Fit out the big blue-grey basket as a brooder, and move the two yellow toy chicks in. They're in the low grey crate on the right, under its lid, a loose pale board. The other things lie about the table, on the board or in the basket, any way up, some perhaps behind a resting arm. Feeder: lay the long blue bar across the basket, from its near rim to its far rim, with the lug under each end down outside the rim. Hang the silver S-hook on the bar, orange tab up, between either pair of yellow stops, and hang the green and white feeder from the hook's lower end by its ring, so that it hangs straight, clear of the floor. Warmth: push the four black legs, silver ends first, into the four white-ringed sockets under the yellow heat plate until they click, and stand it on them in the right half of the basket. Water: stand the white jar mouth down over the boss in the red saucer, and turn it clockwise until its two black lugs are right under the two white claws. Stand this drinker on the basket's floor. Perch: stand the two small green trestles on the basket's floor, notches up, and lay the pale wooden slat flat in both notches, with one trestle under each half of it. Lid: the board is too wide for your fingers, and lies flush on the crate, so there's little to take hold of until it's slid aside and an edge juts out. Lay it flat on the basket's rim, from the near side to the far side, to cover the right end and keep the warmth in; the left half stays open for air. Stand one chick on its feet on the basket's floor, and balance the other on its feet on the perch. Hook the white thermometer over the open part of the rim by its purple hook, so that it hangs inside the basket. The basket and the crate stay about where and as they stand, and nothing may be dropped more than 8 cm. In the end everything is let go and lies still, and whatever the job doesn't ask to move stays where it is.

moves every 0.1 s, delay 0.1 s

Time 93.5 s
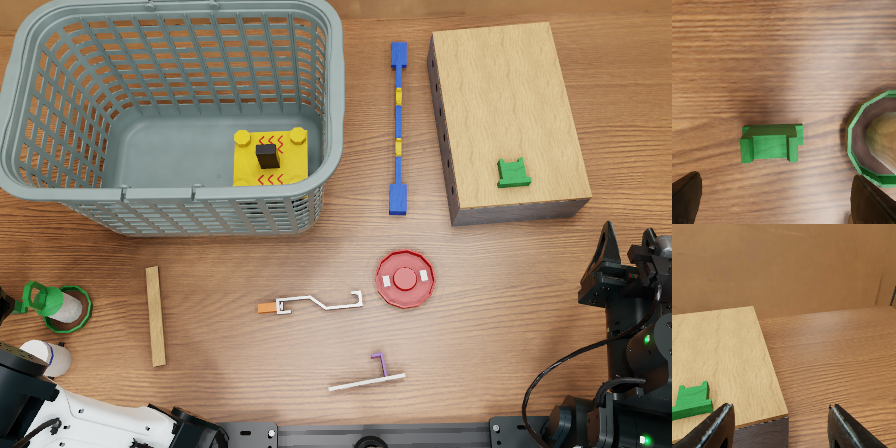C570 R580668309520517597598500480044 L360705296500596528600501495070

L498509494497496499500
L497508495497497499500
L497508495497497499500
L496507495497497499500
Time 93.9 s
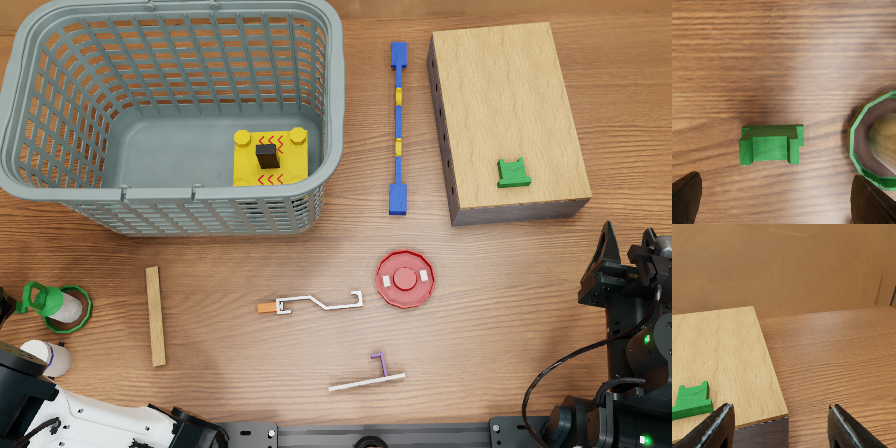C570 R580668309520517597598500480044 L360706295500596528600501495071

L497506496498497499500
L497503498
L497500499
L498499499
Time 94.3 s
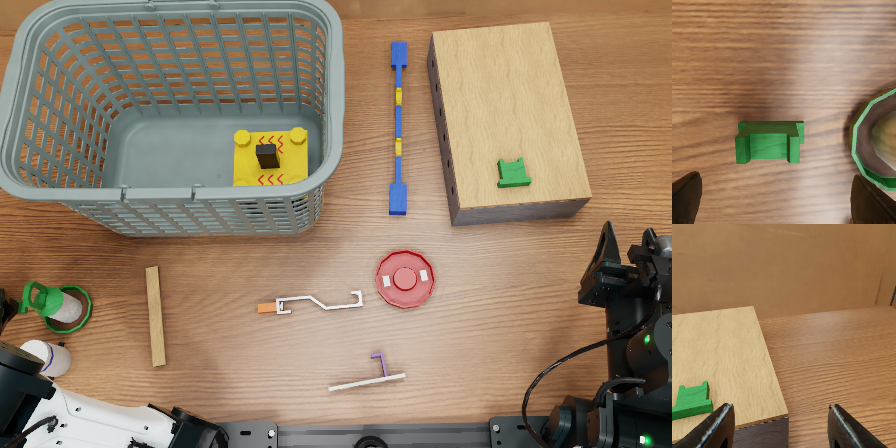C570 R580668309520517597598500480044 L360708295501597526600500497071

L498499500
L498499500
L498499500
L498499500
L498499500
L498499500
L498499500
L499498500
L499498501
L499498501
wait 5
L499507502
L497514503500499500500
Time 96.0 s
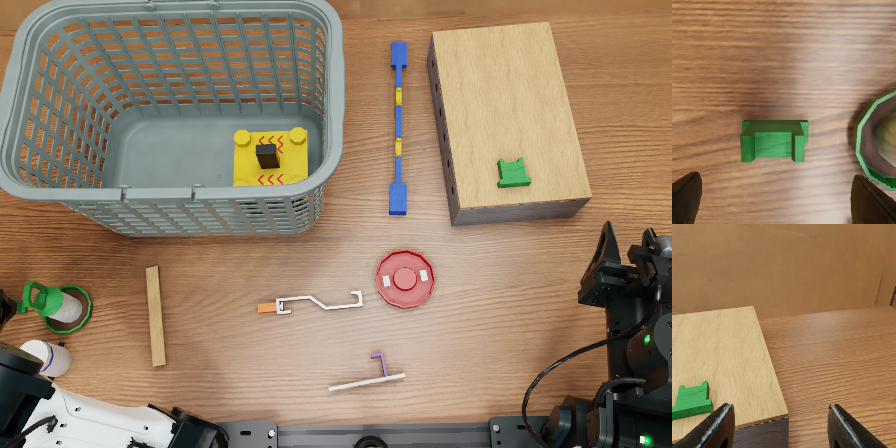C570 R580668309520517597598500480044 L359708295500597526600501498071

L498524505
L502532505
L507531504498498497500
L513529501497498495500
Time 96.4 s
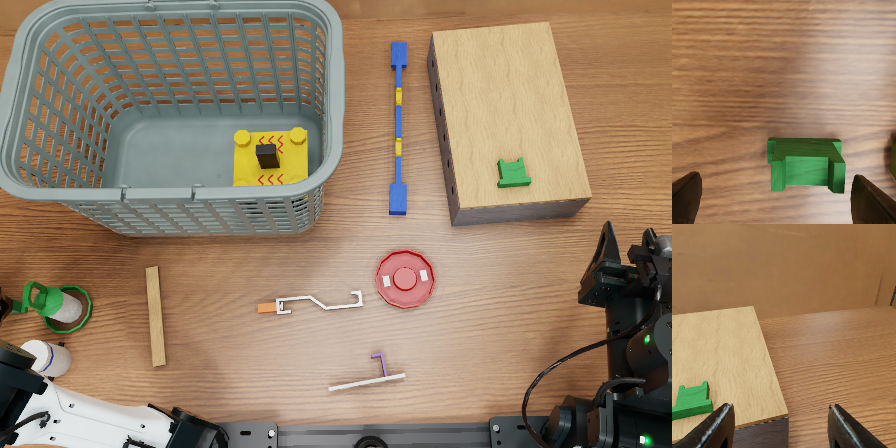C570 R580668309520517597598500480044 L354713297496596528600505499071

L513520499497499495500
L513514500498500496500
L512510500498500497500
L513509500498500497500
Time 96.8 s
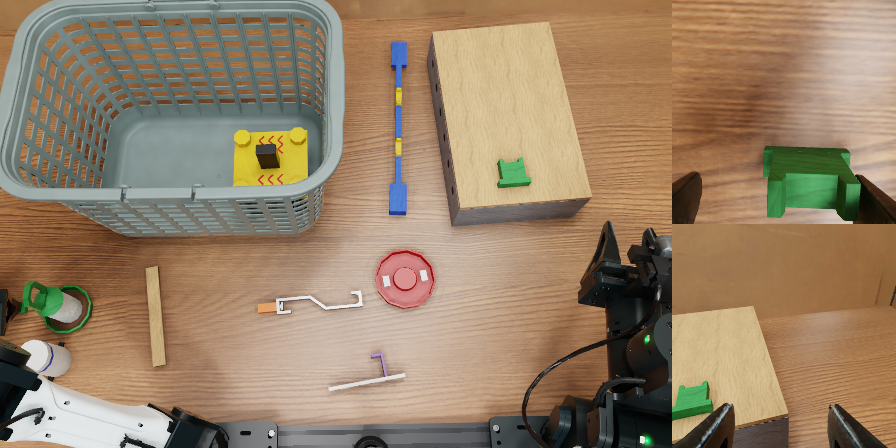C570 R580668309520517597598500480044 L354717297497596527600503501071

L513509500498500497500
L513509500498501497500
L510506500
L505503500
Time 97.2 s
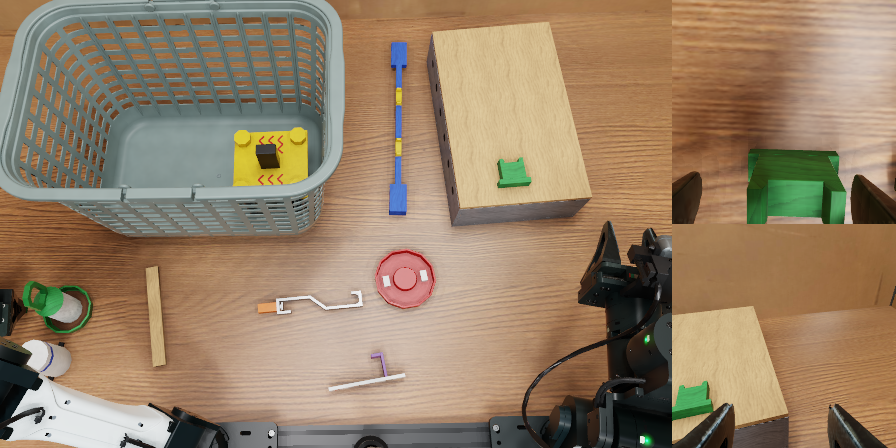C570 R580668309520517597598500480044 L357718297499597526600501500071

L502502499
hold
L501500500500500500460
L500500500500500500460
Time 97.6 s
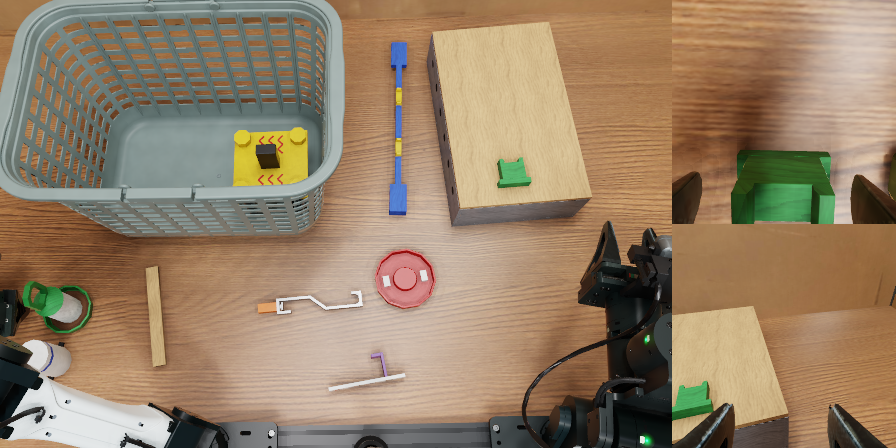C570 R580668309520517597598500480044 L358719296499597525600501500060

L500500500500500500460
L500499500500500500464
L500499500500500500465
L500499500500500500465
